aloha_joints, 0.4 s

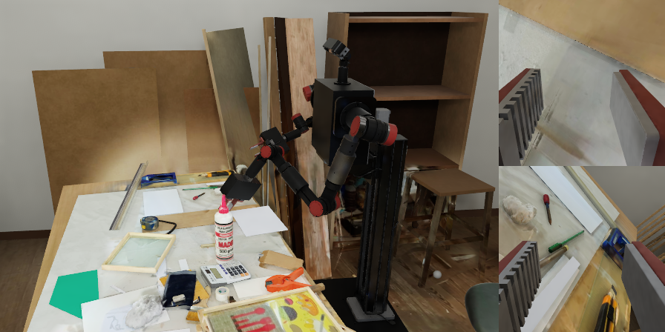R joints 71 -39 -105 -134 -9 26 7, 319 -292 165, 90 35 -24, 42 -62 66, 38. L joints -105 -99 139 -107 13 96 12, 491 157 80, 54 -13 -83, -73 -57 -39, 32. Camera 570 1776 849, -10 -93 -34, -99 11 0
[-1.836, -1.720, 2.420, -1.875, 0.235, 1.668, 0.205, 0.45, 1.247, -0.672, -1.827, -2.343, -0.155, 0.455, 0.125, 0.54]

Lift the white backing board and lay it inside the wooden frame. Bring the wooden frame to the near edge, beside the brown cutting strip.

[-2.065, -1.618, 2.375, -1.497, 0.088, 1.473, 0.592, 0.43, 1.247, -0.672, -1.827, -2.343, -0.155, 0.455, 0.125, 0.55]
